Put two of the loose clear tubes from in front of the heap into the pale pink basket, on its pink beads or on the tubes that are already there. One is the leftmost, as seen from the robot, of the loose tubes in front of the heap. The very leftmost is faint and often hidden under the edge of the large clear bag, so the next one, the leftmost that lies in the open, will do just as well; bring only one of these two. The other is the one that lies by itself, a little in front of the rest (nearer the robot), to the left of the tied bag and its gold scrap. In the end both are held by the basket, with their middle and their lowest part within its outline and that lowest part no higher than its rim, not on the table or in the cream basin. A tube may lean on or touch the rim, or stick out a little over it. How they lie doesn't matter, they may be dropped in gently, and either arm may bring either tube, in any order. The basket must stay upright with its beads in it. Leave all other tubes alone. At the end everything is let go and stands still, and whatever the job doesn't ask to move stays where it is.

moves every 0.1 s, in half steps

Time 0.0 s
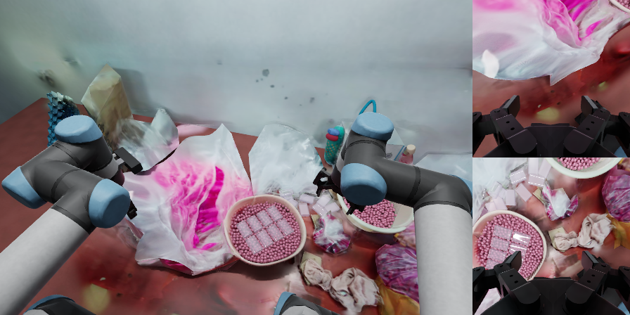C546 R571657349501600501575500434085 L419659345502600499574498433085

R500512511500498500500
R501524521500494500500
R501552544500486500500
R501570558499480501500
R501594578497468500489
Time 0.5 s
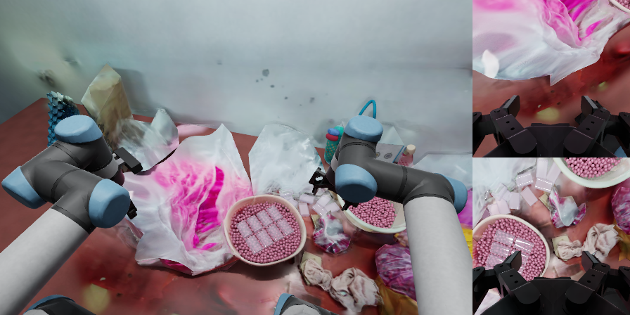C546 R571666358501600502581501442085 L419659345502600499574498433085

R501602586497460500489
R502612591497454500480
R502612588496452501490
R502616585496452501482
R500618582497452500491
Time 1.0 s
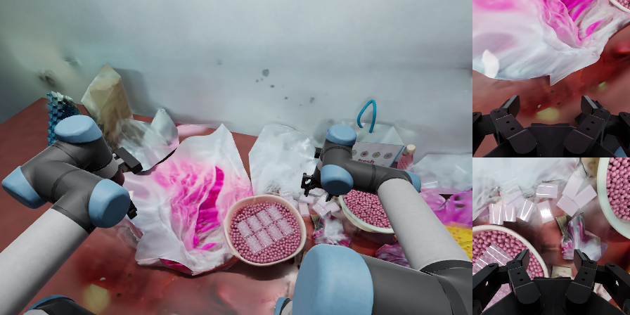C546 R572690379500600501597500474059 L419659345502600499574498433085

R501620575499458501486
R501624569499460501494
R500620551499472501494
R498614535497480500500
R497586514497492500500
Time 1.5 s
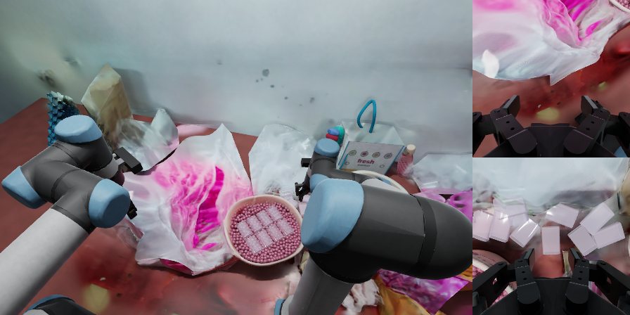C546 R573714392500600501600500498049 L419659345502600499574498433085

R499564504
R499532496
R497516494
R499506493
R499506493
R499506493
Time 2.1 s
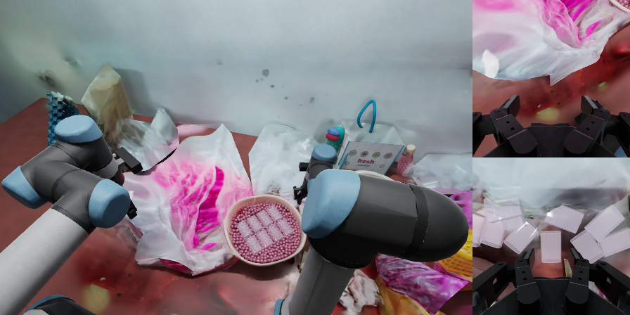C546 R573722393500600500600500499049 L419659345502600499574498433085

R499504496
R500504497
R500502497
hold
hold
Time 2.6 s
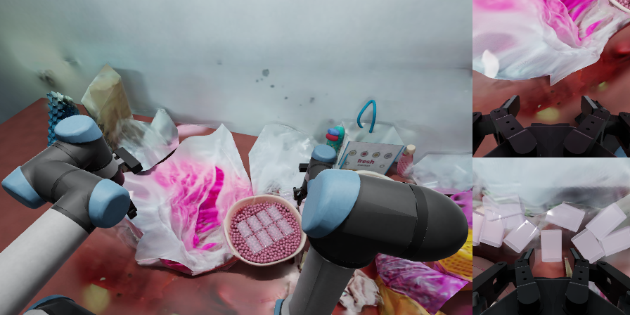C546 R573722393500600500600500499049 L419659345502600499574498433085

hold
R500514497489498500500
R499528496477494500500
R499540496480494500500
R500540497492498500500
R500536497
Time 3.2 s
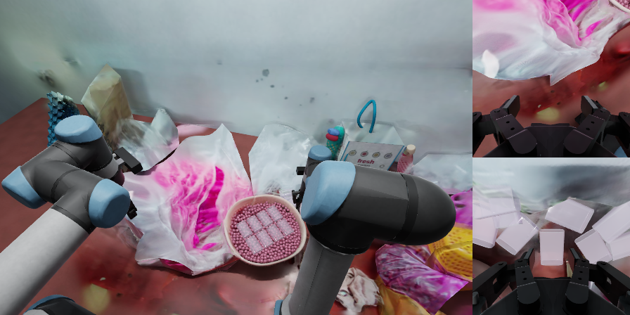C546 R573729392500599489600500502049 L419659345502600499574498433085

R501530499
R501518499500500500495
R500510500500500500495
R500502500500500500485
R500500500500500500490
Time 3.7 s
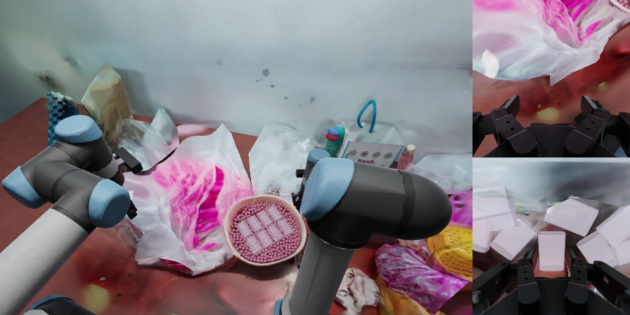C546 R573732392500599489600500501038 L419659345502600499574498433085

R500498500500500500460
R500496500500500500466
R500494500500500500468
R500496500500500500469
R501496501500500500469
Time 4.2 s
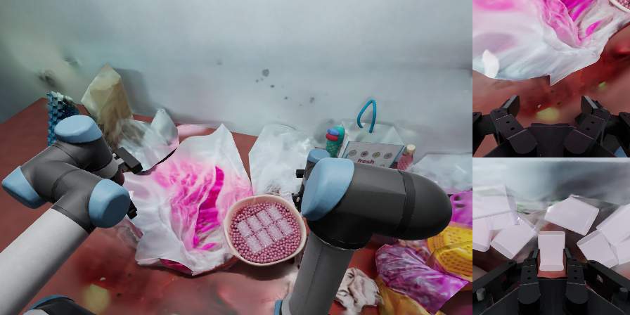C546 R573732391500599489600500501031 L419659345502600499574498433085

R500496503500500500469
R500496503
hold
hold
R500486503
R500474503
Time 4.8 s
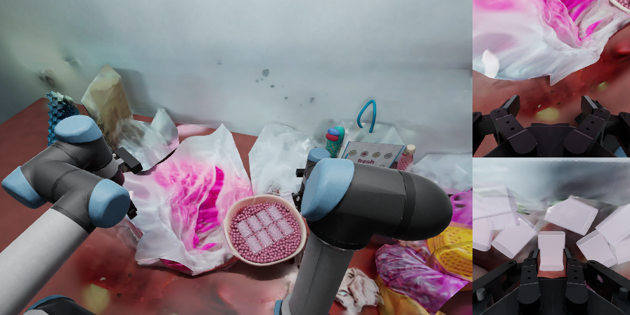C546 R573731392500599489600500501031 L419659345502600499574498433085

R500444506500498500490
R500426508500496500490
R490396510500470500490
R482382510500446500490
R459388501501424501490
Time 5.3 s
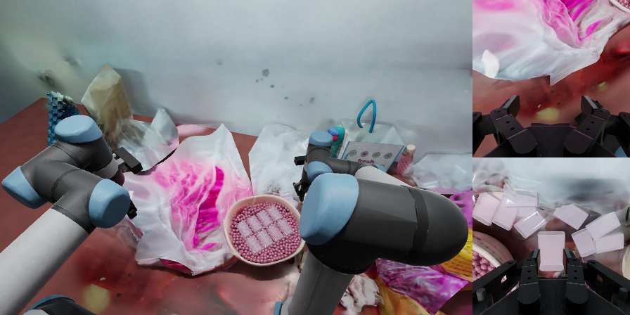C546 R571713393502599488598500518031 L419659345502600499574498433085

R445406496501422501490
R424438486501418499490
R415454483501416499490
R408478476500414500490
R410490474500416500490
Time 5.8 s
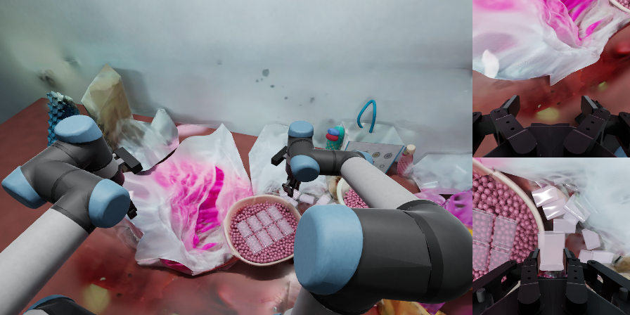C546 R553698390508599493562500578031 L419659345502600499574498433085

R410500471500416500490
R410500474500416500490
R408500473500414500490
R405500473500414500490
R397502467500414500490
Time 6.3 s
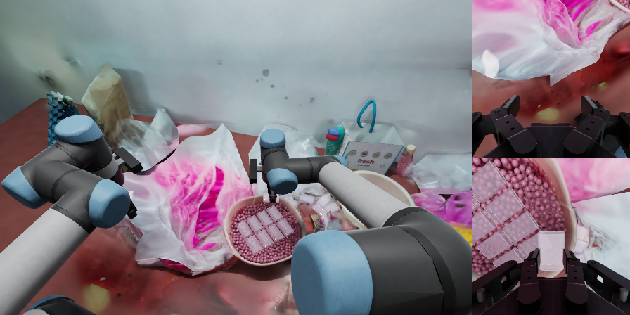C546 R534698384511599499506500600031 L419659345502600499574498433085

R391502467500416500490
R387512466500424500490
R388520467500434500490
R419532476500460500490
R453538484500482500490
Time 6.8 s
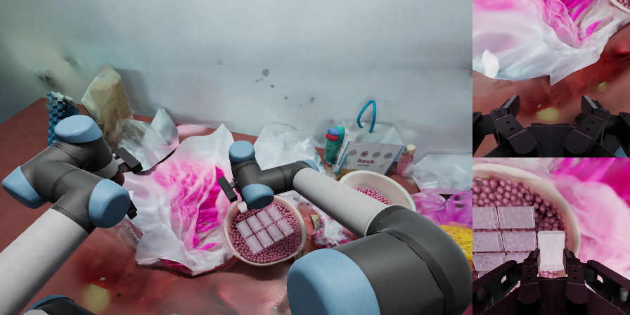C546 R509701377509599506451500587031 L419659345502600499574498433085

R486528494
R493516496
R499506499
R499506499
R499504499
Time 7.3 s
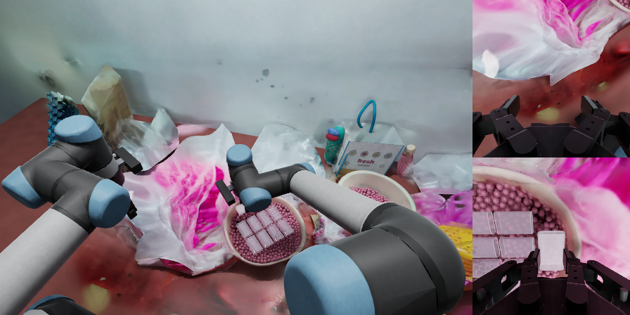C546 R508704377509599506451500587031 L419659345502600499574498433085

hold
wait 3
R499508499
R497514497
R497520494
R496520493
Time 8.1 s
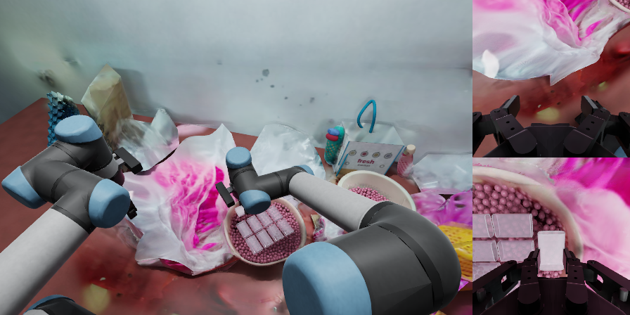C546 R508706376509599505451500587031 L419659345502600499574498433085

R497514497499500501519
R499506499499500501519
R500498500500500500519
R500496500500500500512
R503480503
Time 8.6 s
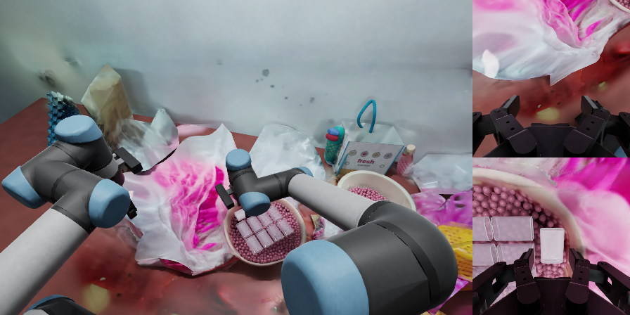C546 R507707376509599505451500587050 L419659345502600499574498433085

R507464507
R528454531496494504500
R548454551491486508500
R572468575482470518500
R583484584474460525500
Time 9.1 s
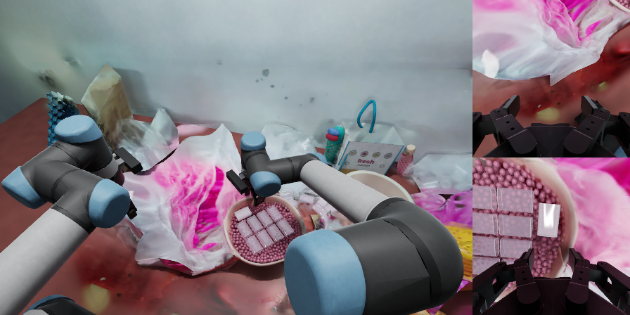C546 R516700385501600497440503580050 L419659345502600499574498433085

R590496591466452531500
R590496591465450532500
R587502585466450531500
R586508581469454531500
R569526558476464524500
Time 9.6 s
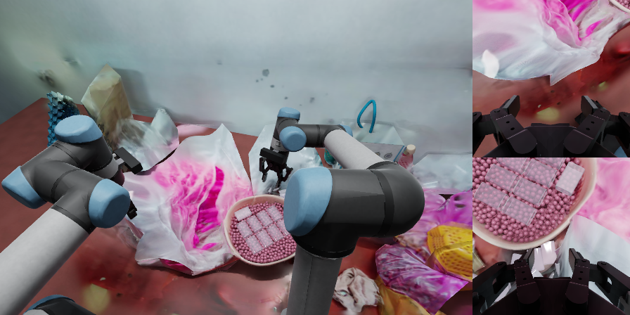C546 R534701403485594470415504553050 L419659345502600499574498433085

R552540538482474518500
R521564504490484510500
R504576484493488507500
R494568475496494504500
R500500500500500500500
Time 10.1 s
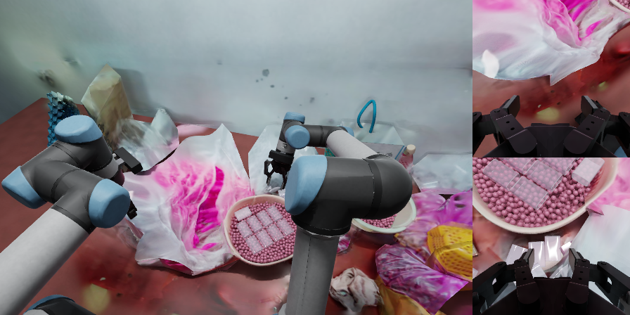C546 R540709406482590460409500542050 L419659345502600499574498433085

R500500500500500500500
R503502500
R504488513
R503496503
hold
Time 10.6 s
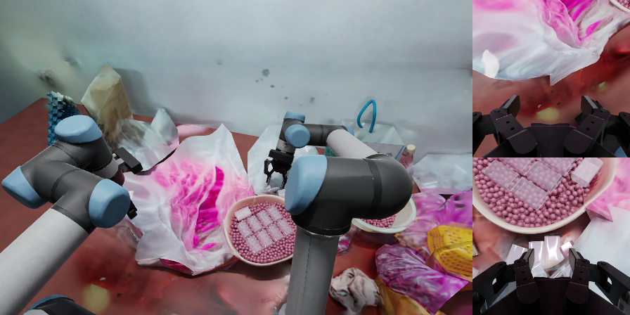C546 R540708406481590460409500542050 L419659345502600499574498433085

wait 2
R504506496504500504492
R504514490506498509492
R506522486513496518474
R506524483517494523481
R506524483521496527467
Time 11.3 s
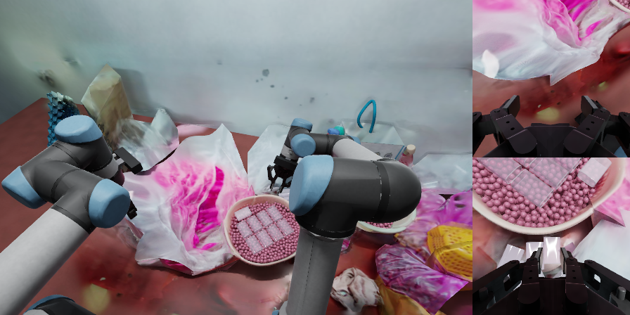C546 R541714403472590466409486539024 L419659345502600499574498433085

R501524484521496527481
R497524489521496527478
R492526489520494526492
R487526490515496518494
R483528491510498513500
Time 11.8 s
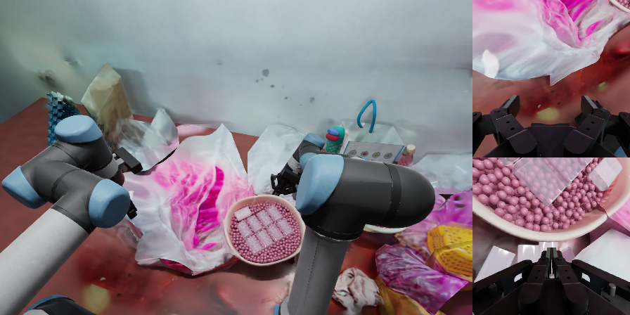C546 R539721400456587477412464532002 L419659345502600499574498433085

R484522493504500504500
R487520496
R492510497
R496506499
hold
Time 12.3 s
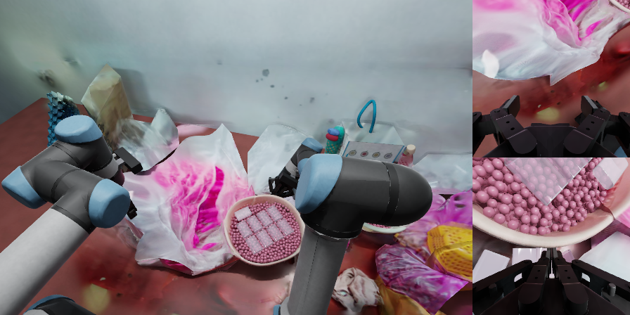C546 R537724400455587478413463532002 L419659345502600499574498433085

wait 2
R497506497
R493512496
R493514496
R493514499
R497514500
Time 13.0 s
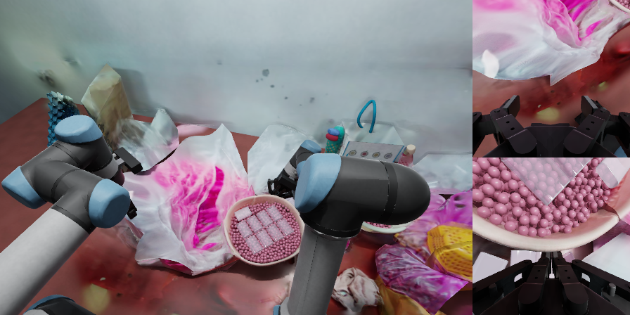C546 R536726399455587478413463532002 L419659345502600499574498433085

R497514500
R497508494499498501499
R496504490496498501499
R494500489493496501499
R494500489492496500499
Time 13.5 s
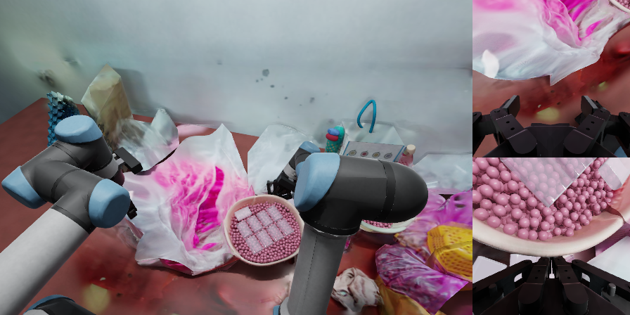C546 R536728398455586475413463532002 L419659345502600499574498433085

R494500489492496500499
R494502489493498501499
R499496496
R504490501499500499499
R508486506497500492514
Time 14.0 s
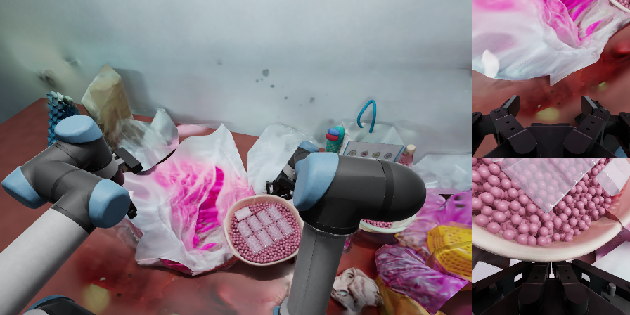C546 R535727396455585471412465532002 L419659345502600499574498433085

R510484507496500487508
R513482507494500483528
R514484506493500482517
R514484506493500482534
R513484504494498483522
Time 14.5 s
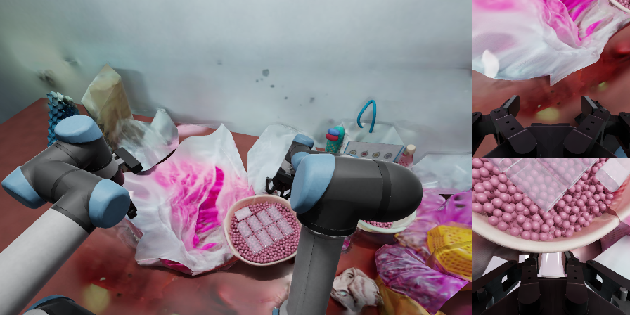C546 R538725397466588467409477534030 L419659345502600499574498433085

R508490503499500490515
R503494503500500497506
R500496503
R500494503
R501496501
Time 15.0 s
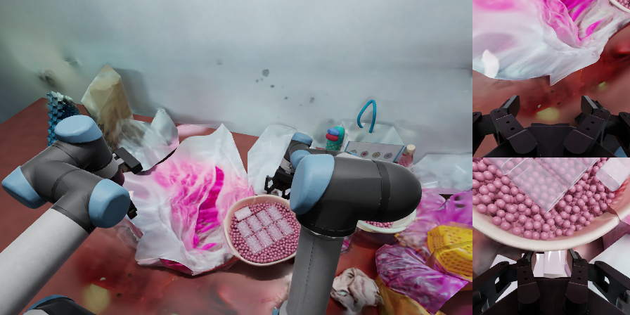C546 R539724397469589466408481534045 L419659345502600499574498433085

R501496501
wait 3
R496502499
R490508493500500497500
R484512490
R483512489499500496500
R484512490
R487514490
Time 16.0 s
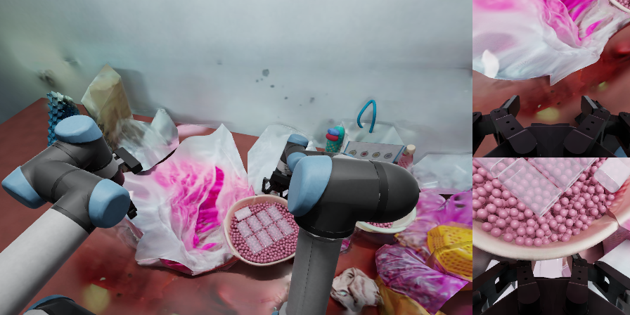C546 R536725396471589466408483534045 L419659345502600499574498433085

R490518490
R493520490499500499500
R493522490
R493522490
R493522490
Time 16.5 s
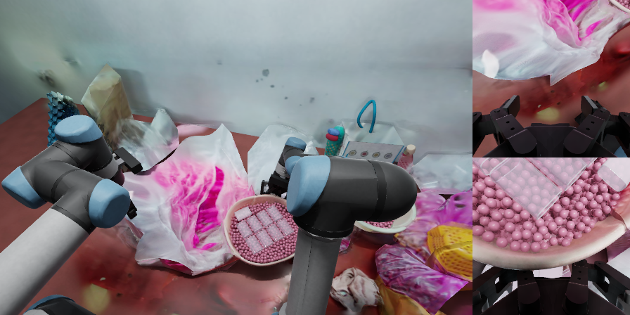C546 R535728395472590466407483534045 L419659345502600499574498433085

R493520490
R496516493497500497500
R497512494
R497510497496502496489
R497508497496502496489
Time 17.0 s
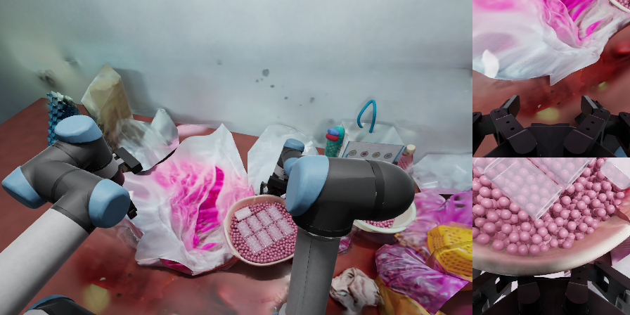C546 R535730394473590466407486535039 L419659345502600499574498433085

R497506497496502496460
R499504499499500499466
R499504499500500500468
R499504499500500500469
R497504497499500499469
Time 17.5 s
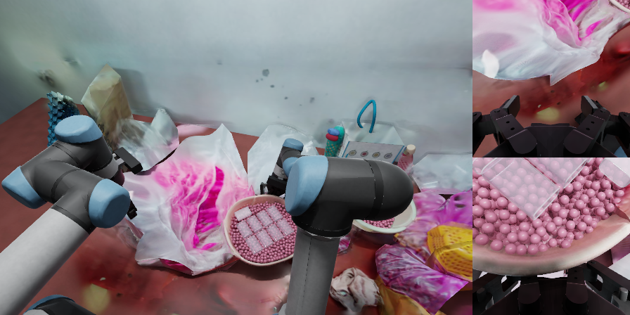C546 R534730394474590465407487535031 L419659345502600499574498433085

R497504497499500499469
R499504499
R501504499
hold
R500504497
R500504497
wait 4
R503492503
R506482506
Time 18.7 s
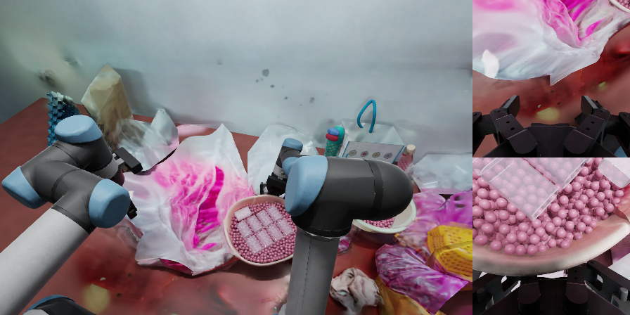C546 R534729394474590465407488535031 L419659345502600499574498433085

R510474510
R513472510
R518470510
R521470507
R523470506
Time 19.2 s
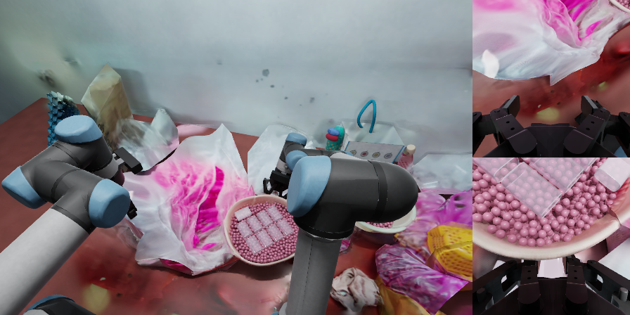C546 R538724396474590464407488535031 L419659345502600499574498433085

R521470507
R525458514
R528446520
R525420520501504499490
R518404516501506499490
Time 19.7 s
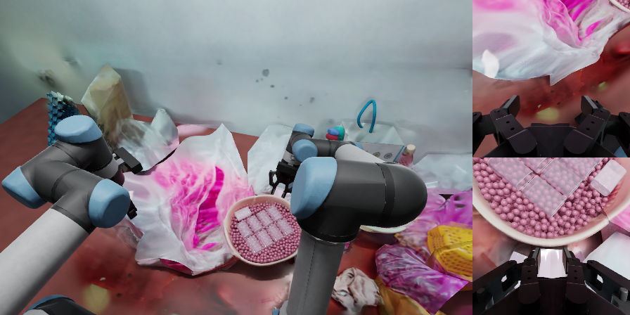C546 R543713398474590464408488536031 L419659345502600499574498433085

R494406500500522497490
R475420486497536494490
R449450466496552493490
R437472456494556491490
R425492447494560491490
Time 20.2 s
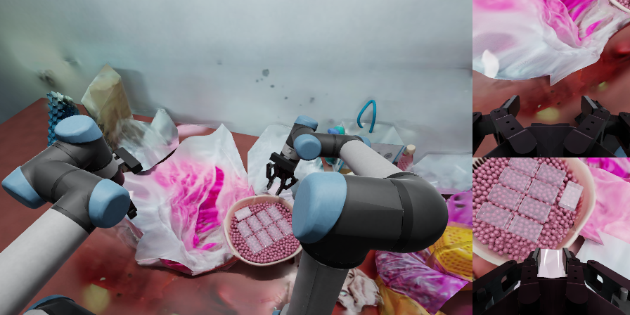C546 R536700394469590470421493561031 L419659345502600499574498433085

R422494447494560489490
R422500447496554490490
R425502447496546493490
R445512462497526497490
R466518474499510499490
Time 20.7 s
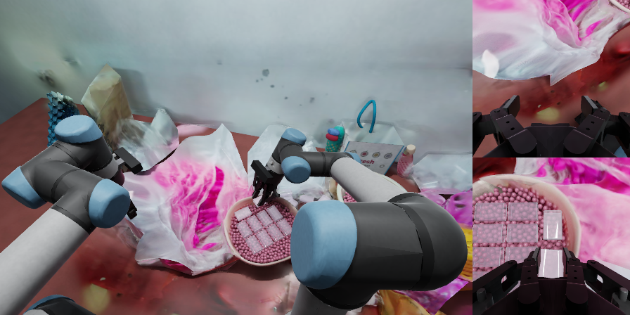C546 R520701382465591479451501587031 L419659345502600499574498433085

R486514491
R494506494
hold
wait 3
R499508501
R499516501
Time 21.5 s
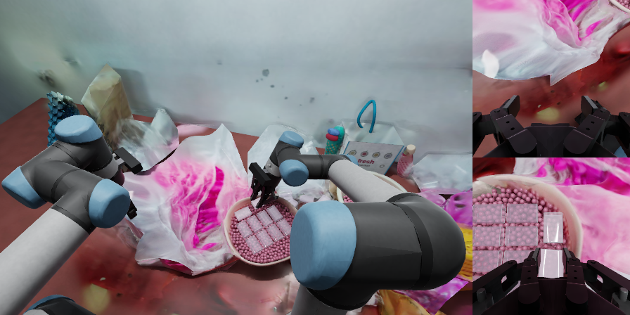C546 R518703381465591480451500587031 L419659345502600499574498433085

R497522503
R497522503
R497516500500500500517
R499508499500500500517
R499502499500500500517
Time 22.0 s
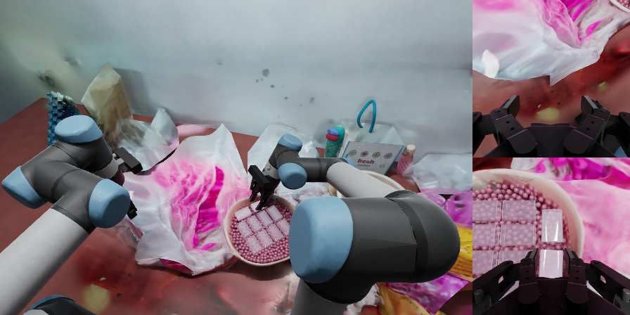C546 R518707381465591480451500587043 L419659345502600499574498433085

R500498500500500500511
R500484500
R500470500
R503444503503500497510
R504428504506500492510
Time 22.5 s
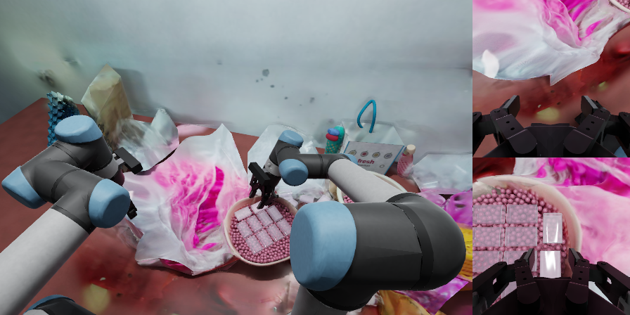C546 R518701381466592480451501587054 L419659345502600499574498433085

R516418510510500484530
R524420513513500479521
R527436513511500483525
R521452510507500487514
R511476506503500494506
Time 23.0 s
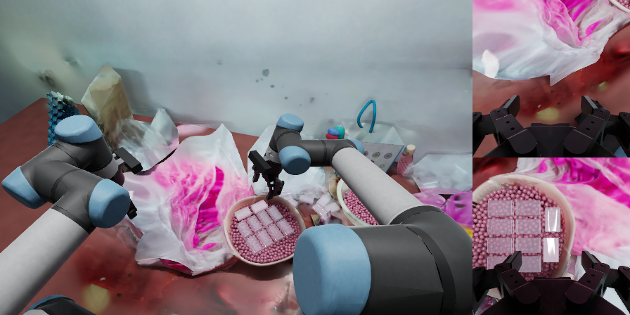C546 R522687384477596486451501587085 L419659345502600499574498433085

R506488503
R501494501
R501494501
R501496501
hold
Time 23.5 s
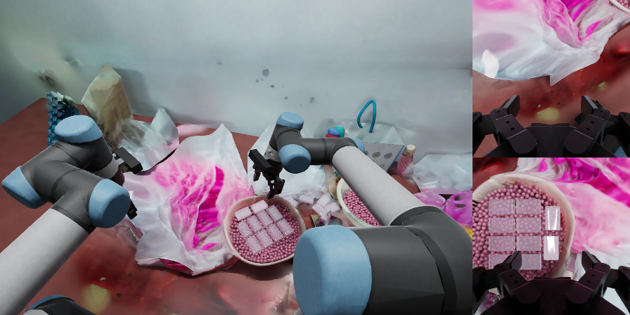C546 R523686384478597487451501587085 L419659345502600499574498433085

hold
hold
hold
hold
hold
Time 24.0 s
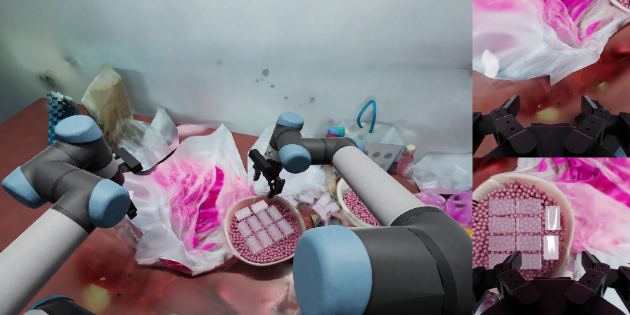C546 R523686384478597487451501587085 L419659345502600499574498433085

hold
hold
hold
hold
hold
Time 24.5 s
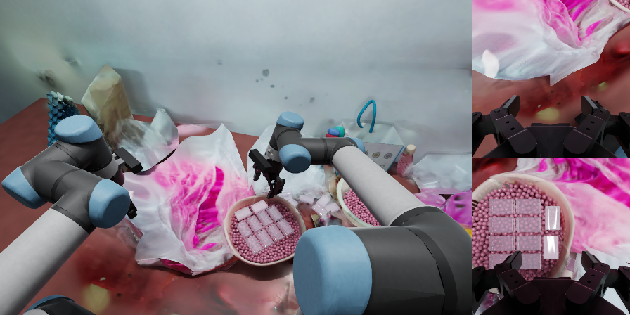C546 R523686384478597487451500587085 L419659345502600499574498433085

done
